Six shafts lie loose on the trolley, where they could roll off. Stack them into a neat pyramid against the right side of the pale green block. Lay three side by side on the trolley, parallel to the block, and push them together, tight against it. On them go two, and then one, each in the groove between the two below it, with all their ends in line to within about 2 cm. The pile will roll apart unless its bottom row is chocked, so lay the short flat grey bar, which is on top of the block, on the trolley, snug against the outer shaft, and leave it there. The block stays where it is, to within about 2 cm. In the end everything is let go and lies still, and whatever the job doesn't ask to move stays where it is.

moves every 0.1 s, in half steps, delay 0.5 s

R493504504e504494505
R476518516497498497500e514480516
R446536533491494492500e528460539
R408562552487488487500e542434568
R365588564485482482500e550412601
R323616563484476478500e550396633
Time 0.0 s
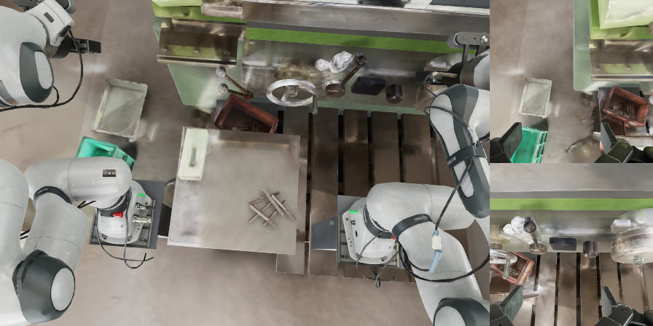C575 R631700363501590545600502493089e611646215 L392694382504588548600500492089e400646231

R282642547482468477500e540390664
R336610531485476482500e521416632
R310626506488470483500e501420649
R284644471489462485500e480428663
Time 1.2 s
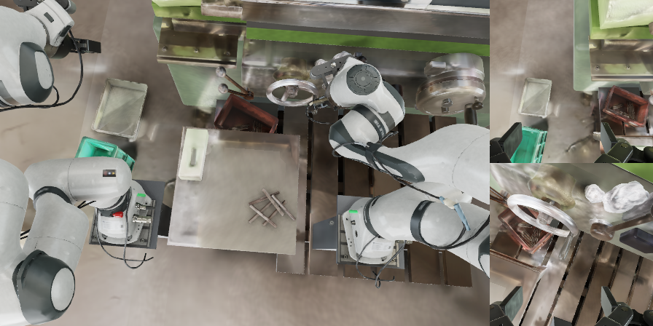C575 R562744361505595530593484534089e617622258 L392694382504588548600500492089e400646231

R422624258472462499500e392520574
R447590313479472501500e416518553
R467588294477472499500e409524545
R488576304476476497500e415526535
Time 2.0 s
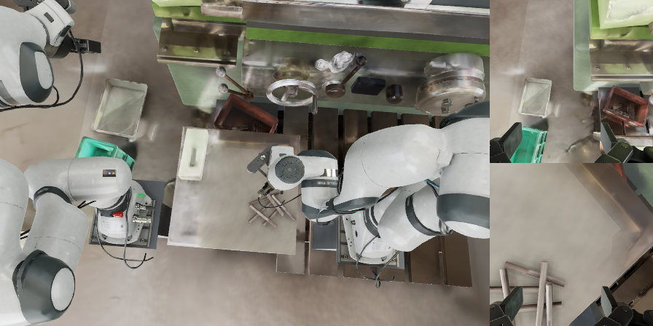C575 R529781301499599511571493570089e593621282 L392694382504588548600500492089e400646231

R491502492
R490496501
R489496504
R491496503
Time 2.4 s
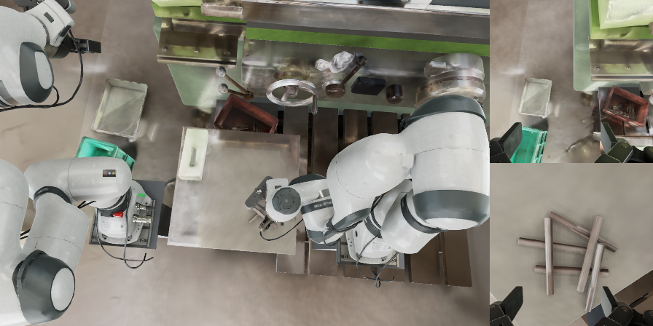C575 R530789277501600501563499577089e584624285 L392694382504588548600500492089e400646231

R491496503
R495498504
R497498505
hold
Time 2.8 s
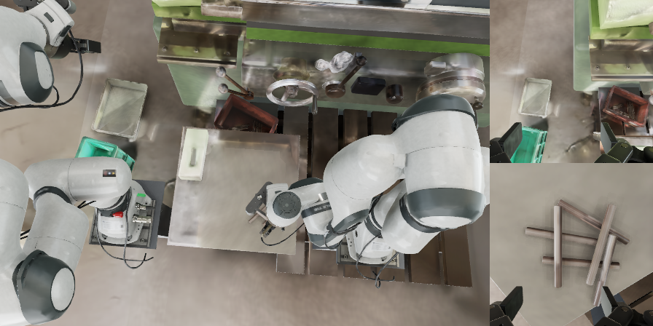C575 R530790275501600499563500578089e582625285 L392694382504588548600500492089e400646231

hold
hold
hold
hold
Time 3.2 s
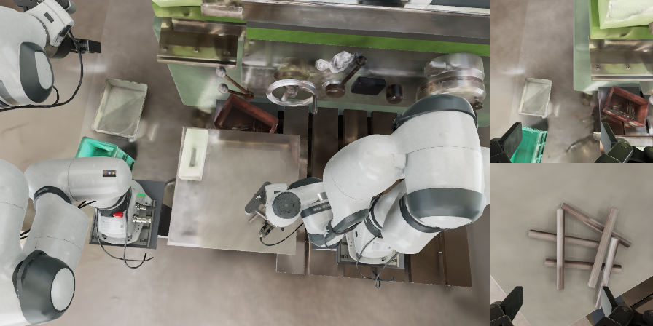C575 R529790275500600500563500578089e582625285 L392694382504588548600500492089e400646231

hold
R484514508500500500460
R465530516500500500460
R455546517499502498460
R454556509497502497460
R460560501497500497461
R473550494497500497471
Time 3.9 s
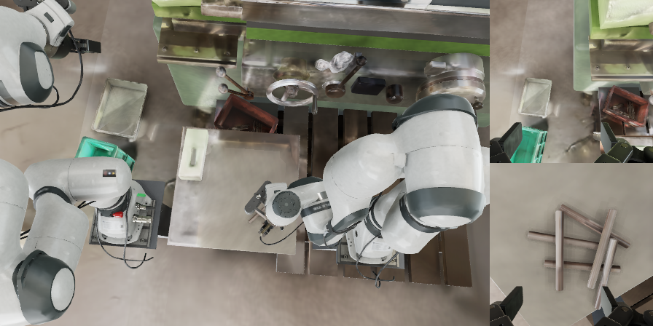C575 R529789276500600500563500578086e581626286 L392694382504588548600500492089e400646231

R484546490499500496481
R490540489499500498491
R494536489
R497528491
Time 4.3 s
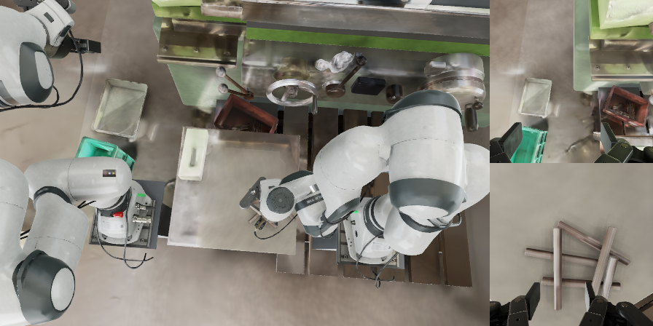C575 R523794280499600501563500577046e576629289 L392694382504588548600500492089e400646231

R497526491
R496526493
R496522493
R497522492
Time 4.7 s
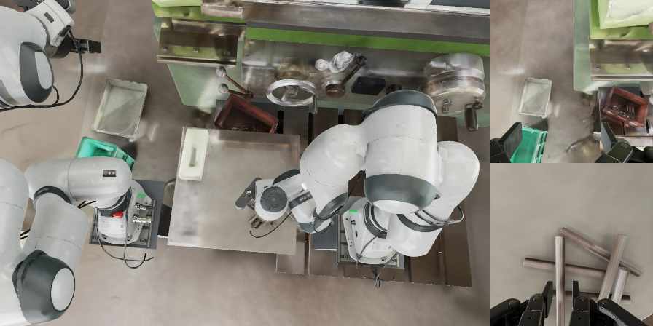C575 R521799280499600500563500577027e569633291 L392694382504588548600500492089e400646231

R497520492
R497518492
R498518494
R498516494
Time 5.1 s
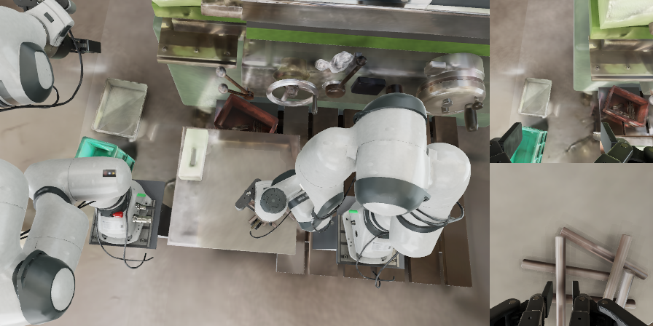C575 R521801280499600500564500577027e566635291 L392694382504588548600500492089e400646231

R498514494
R498510494
R497510492
R498508494
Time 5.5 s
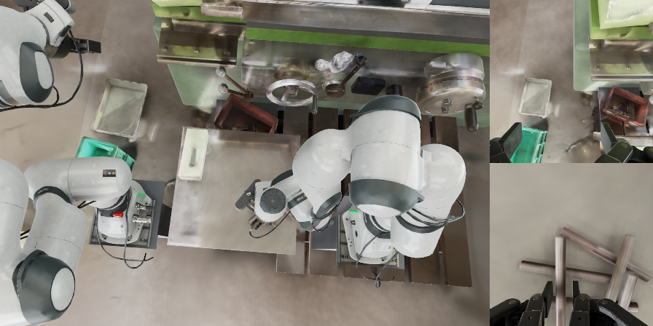C575 R521803280499600500564500577027e564636290 L392694382504588548600500492089e400646231

R498508494
R499506496
R499504498
hold
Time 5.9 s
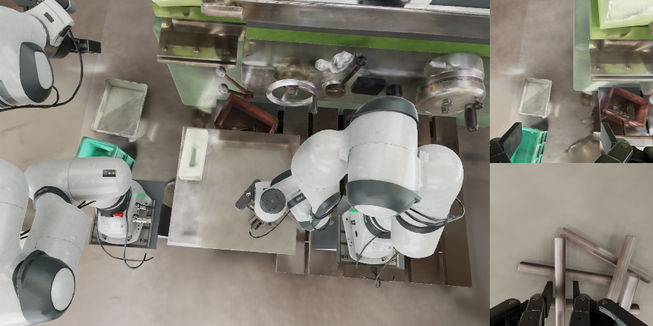C575 R521804280500600500564500577027e563636290 L392694382504588548600500492089e400646231

hold
hold
hold
R500498500500500500473
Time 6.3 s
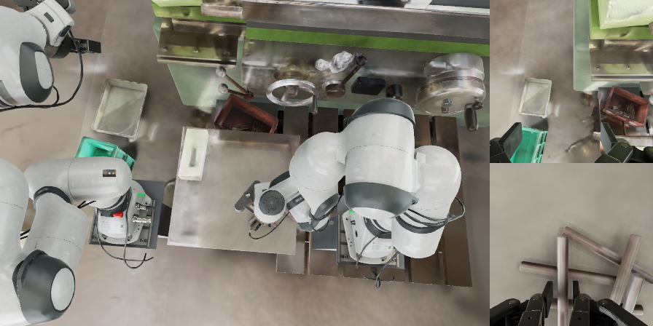C575 R521805279500600500563500577027e562637289 L392694382504588548600500492089e400646231

R500498500500500500473
R500498500500500500477
R500498500500500500487
R500498500500500500488
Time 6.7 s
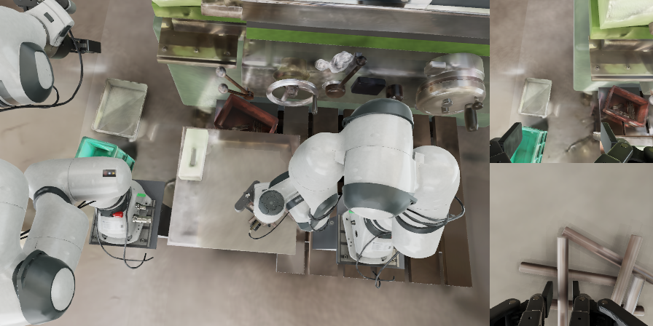C575 R521805279500600500563500577027e562637289 L392694382504588548600500492089e400646231

R500498500500500500488
R500498500500500500488
hold
hold
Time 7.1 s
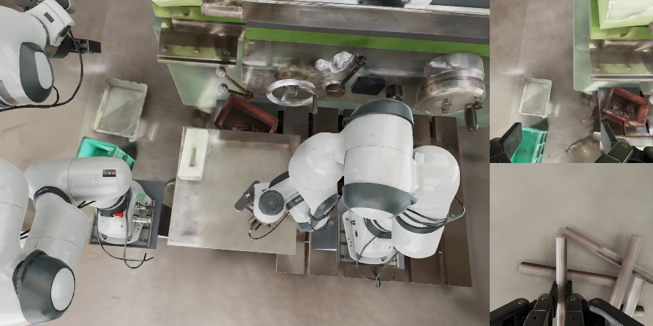C575 R521805279500600500563500577012e562637290 L392694382504588548600500492089e400646231

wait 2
R500470500
R501440502
R483424531501514502490
R470414569503528503490
R454436608504544507490
R444460628503556509490
R433484634501562510490
R420500634497568509490
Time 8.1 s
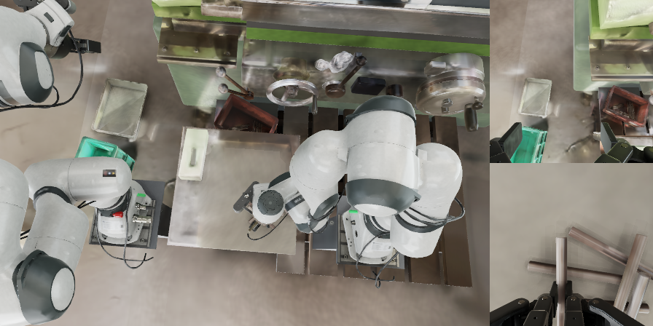C575 R518801278499600498565502576012e565635291 L392694382504588548600500492089e400646231

R411508631496572512490
R404516629492572513490
R401522628490572514490
R397524629488572515490
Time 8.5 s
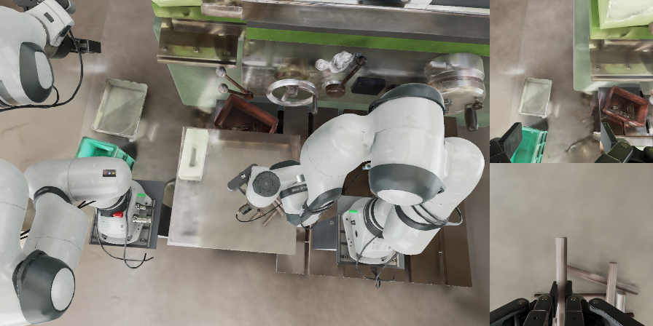C575 R509792295493600501582506557012e572632296 L392694382504588548600500492089e400646231

R401534619488566515490
R401542609487560513490
R416562572490542509490
R428578543491526505490
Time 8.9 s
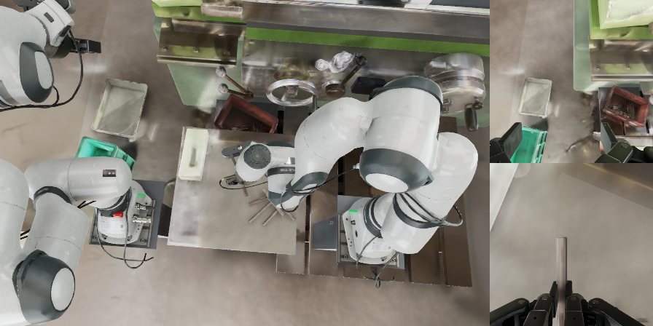C575 R497791315486599503596512525012e571635302 L392694382504588548600500492089e400646231

R449580517494514502490
R462574506496508501490
R473556502
R482540502
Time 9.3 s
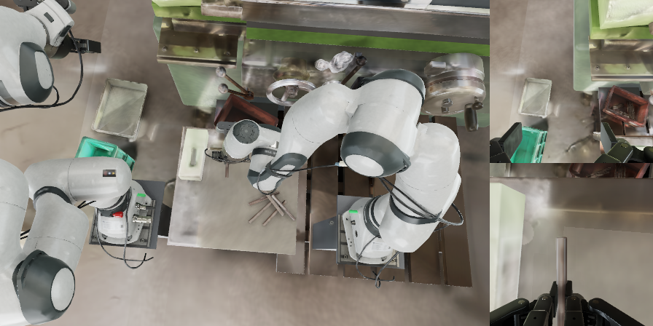C575 R484793332480598504598520494012e566642309 L392694382504588548600500492089e400646231

R487528504
R491522505
R493516504
R494514502
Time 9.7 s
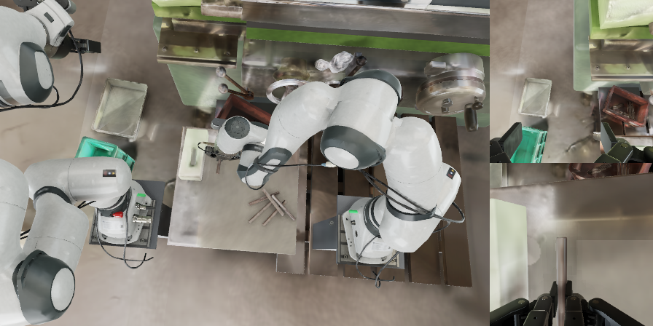C575 R478802334480598502597520489012e560650313 L392694382504588548600500492089e400646231

R496514501
R496512501
R498512501
R498512501
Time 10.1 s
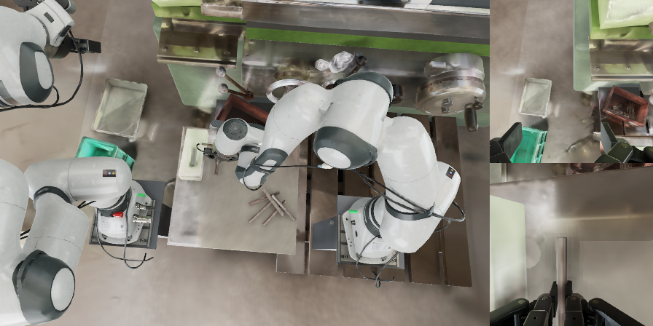C575 R477805334479598502597521489012e558652314 L392694382504588548600500492089e400646231

R498510501
R498506501
hold
hold
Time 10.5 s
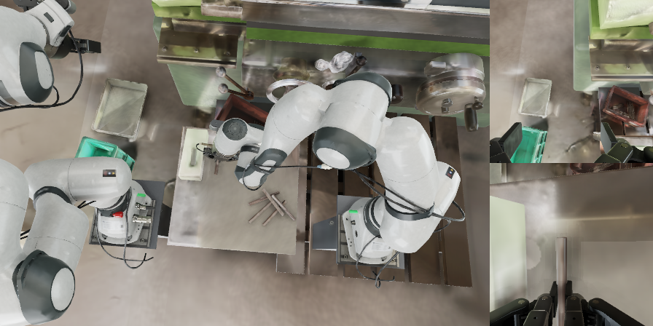C575 R477805334479598502597521489012e558653314 L392694382504588548600500492089e400646231

hold
hold
R502500499500500500514
R502500499500500500505
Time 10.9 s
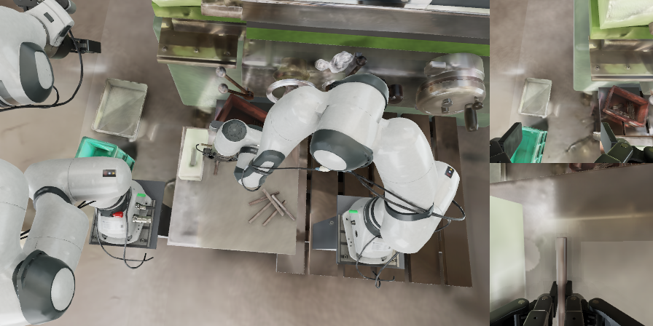C575 R476806334479598502597521488012e556654313 L392694382504588548600500492089e400646231

R502500499500500500505
R506502498
R506502498
R506502498
R506502498
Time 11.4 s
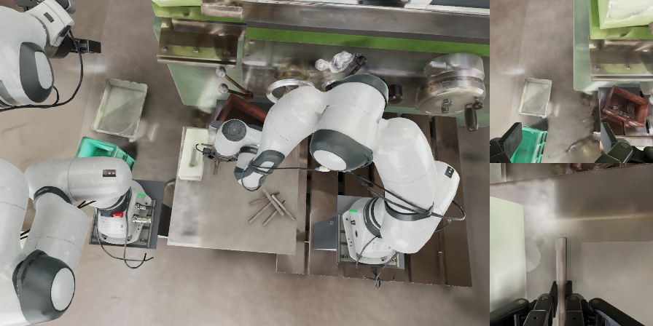C575 R476806334479598503597521488021e556654313 L392694382504588548600500492089e400646231

R506502498
R506502498
R506502498
R506502498
R511476496
R520450496
R542436480501492496500
R559424468503484495500
R565424460502480493500
R576436450503472491500
R582448443505466490500
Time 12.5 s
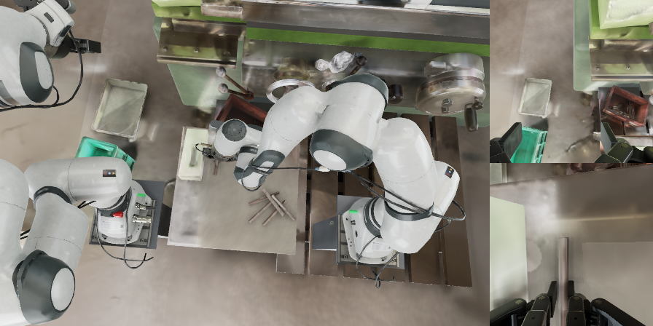C575 R477806334479598502597521488017e557652313 L392694382504588548600500492089e400646231

R587458439505464490500
R589462437505462490500
R586464436505460490500
R583462439506460492500
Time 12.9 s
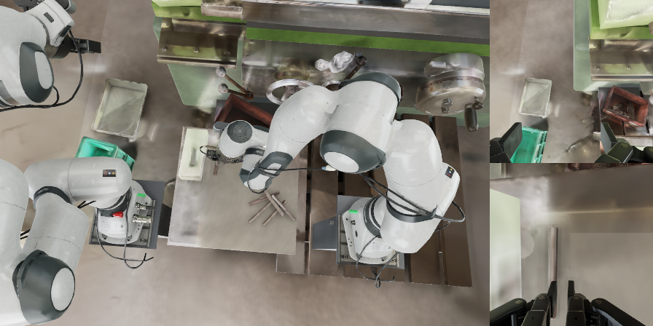C575 R483800329481598502598519493017e561647310 L392694382504588548600500492089e400646231

R583462439506460492500
R581462439506460492500
R579462440506460494500
R580462442506460494500
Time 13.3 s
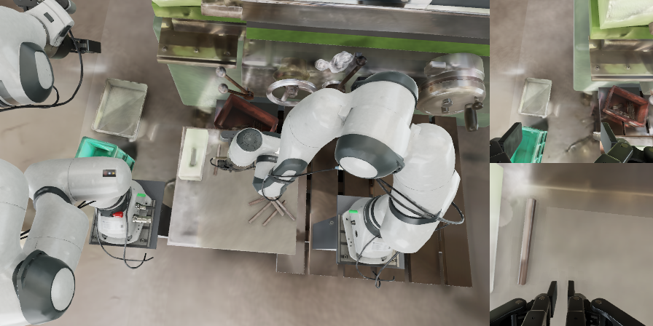C575 R495798320486599500599514508017e566640306 L392694382504588548600500492089e400646231

R580462442506458494500
R578464443506458494500
R574464444506460494500
R568466450506462494500
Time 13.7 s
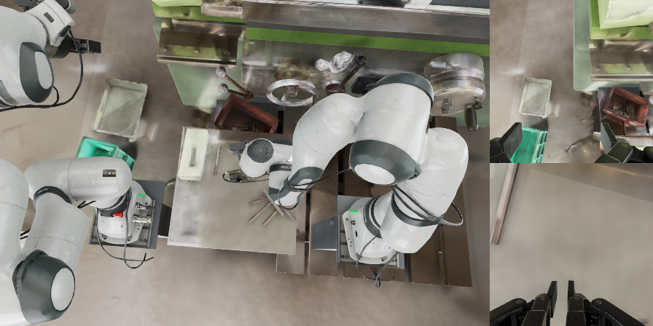C575 R507797310491600499597509525017e570635302 L392694382504588548600500492089e400646231

R558466460507466496500
R549468469507470496500
R536470482506474498500
R530474490506478498500
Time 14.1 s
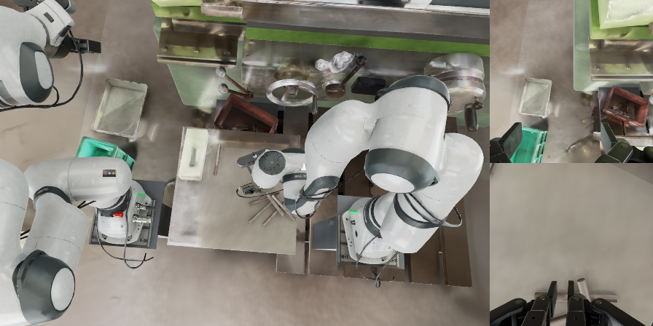C575 R519795300496600498591505540017e575631298 L392694382504588548600500492089e400646231

R526476496506482498500
R521478499506484498500
R519478500506484498500
R515478501506484498500
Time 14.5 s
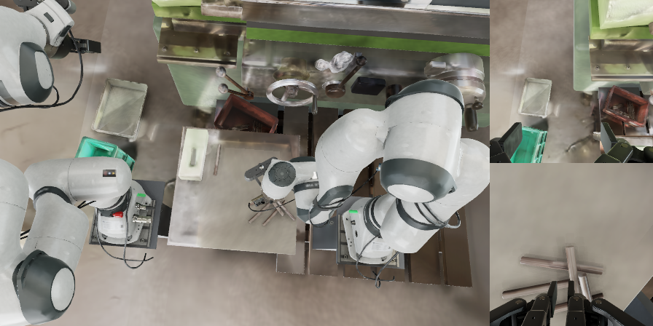C575 R526793293498600498586503551017e578628294 L392694382504588548600500492089e400646231

R516480503506486498500
R516480503506486498500
R511480507506488498500
R507480508506490500500
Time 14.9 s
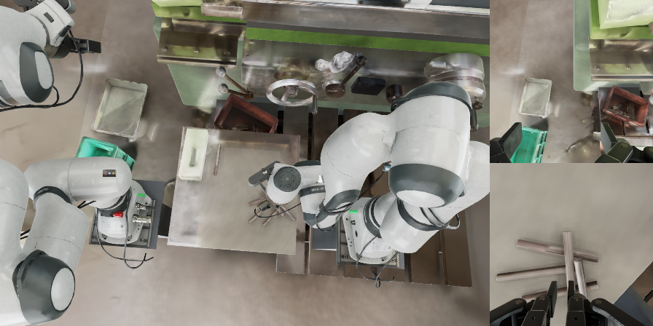C575 R530793290499600497583502556017e580627293 L392694382504588548600500492089e400646231

R502482512506492500500
R501482515506494500500
R498482513504494501500
R498484513504494501500
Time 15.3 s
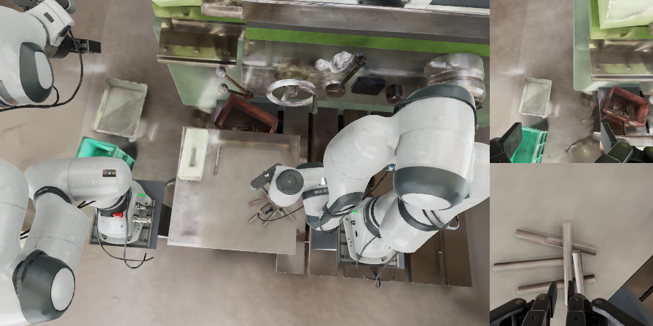C575 R532792288500600497581501559017e581626292 L392694382504588548600500492089e400646231

R498484513504494501500
R499488511
R500494506
hold
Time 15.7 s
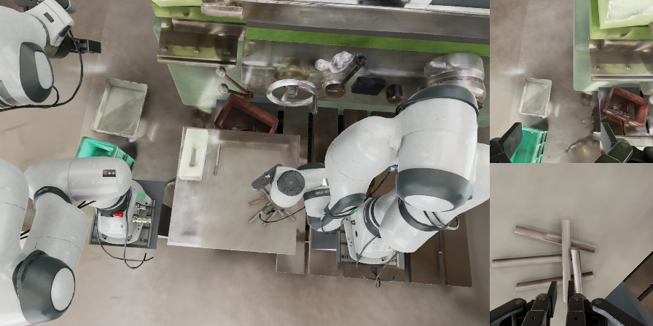C575 R533792288500600498580501560017e582626291 L392694382504588548600500492089e400646231

hold
R499504496
R499504496
R499504496
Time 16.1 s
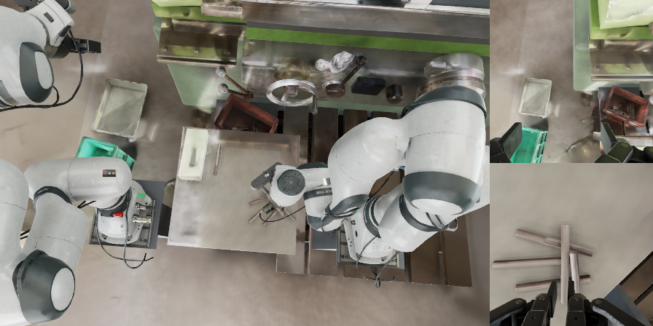C575 R532790290500600500579500562017e584625290 L392694382504588548600500492089e400646231

R499504496
R499504496
R499504496
R499504496
R499502496
R497502497
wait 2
R496500501
R496500501
R496500501
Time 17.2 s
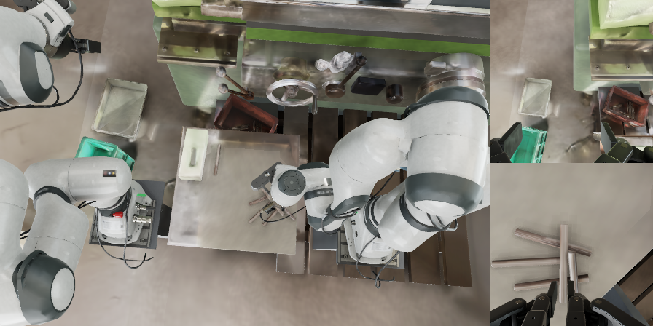C575 R533790290500600500579500562017e585625289 L392694382504588548600500492089e400646231

R496500501
R480510521500502500510
R465522539500502500510
R453534556500502500507
R454542559
R460544551
R472536530
R482538516
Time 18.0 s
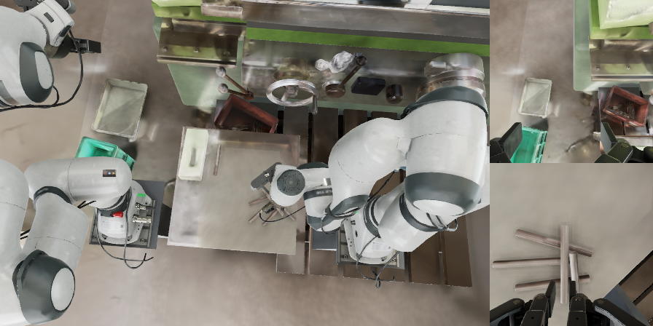C575 R531790291500600500579500561027e583626291 L392694382504588548600500492089e400646231

R490536508
R494536506
R493530504
R494528502
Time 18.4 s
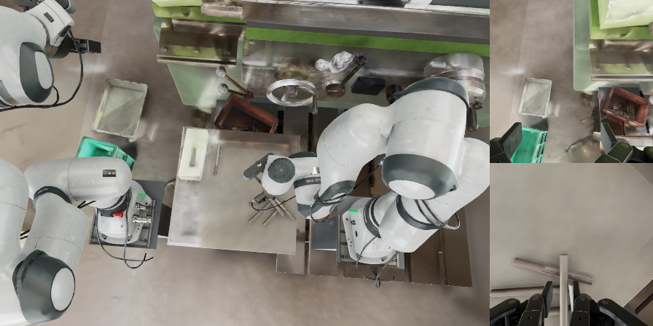C575 R525795300500600499580501560027e578629297 L392694382504588548600500492089e400646231

R496524501
R496524501
R498520501
R498518501
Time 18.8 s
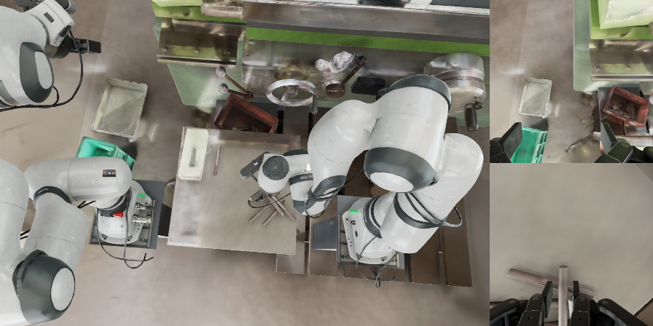C575 R524799301501600499579500562027e573633300 L392694382504588548600500492089e400646231

R498514501
R498512501
R498510501
R498506501
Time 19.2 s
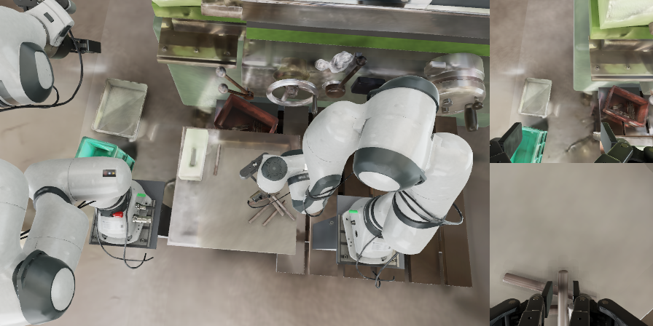C575 R524802301501600499579500562027e570635300 L392694382504588548600500492089e400646231

R498504501
hold
hold
hold
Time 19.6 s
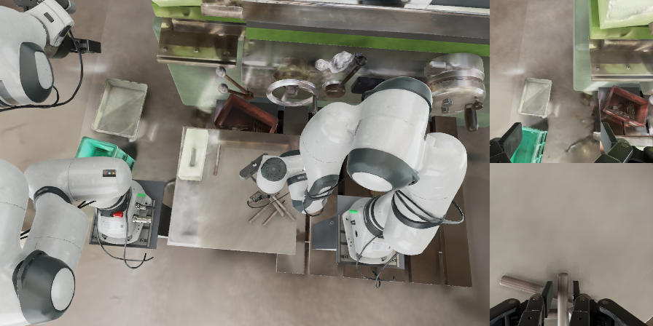C575 R524804301501600499579500562027e568636301 L392694382504588548600500492089e400646231

hold
hold
hold
hold
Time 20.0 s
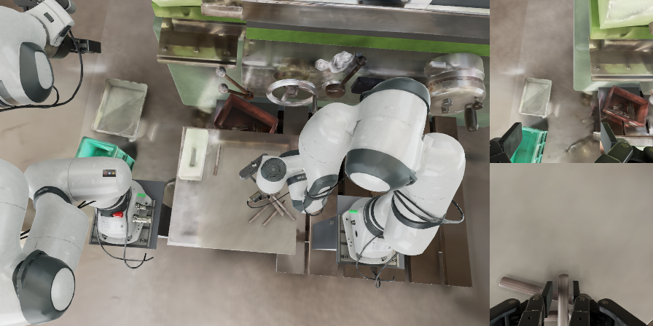C575 R523804301501600499579500561027e567637300 L392694382504588548600500492089e400646231

hold
R502500499500500500473
R502500499500500500473
R502500499500500500477
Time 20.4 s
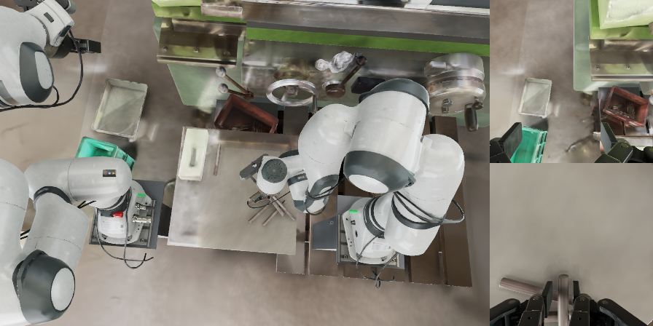C575 R523804301500600500579500561027e567637300 L392694382504588548600500492089e400646231

R500500500500500500487
R500500500500500500489
R500500500500500500489
R500500500500500500489
